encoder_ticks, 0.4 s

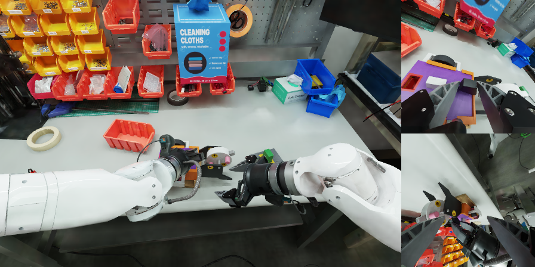R joints -50 -15 58 -130 -100 -57 -8, 410 -88 136, 45 57 -68, -78 62 1, 84. L joints 145 54 -135 -119 -153 -19 28, 531 1 104, 72 -39 -57, -16 -90 41, 33. Camera 96 17 658, 68 -8 -73, -12 -99 0
1482,1873,2709,570,912,1400,1962,84,3696,2662,508,699,311,1830,2370,33

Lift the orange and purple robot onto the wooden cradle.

1482,1873,2709,570,912,1400,1962,84,3697,2665,510,703,312,1838,2368,45
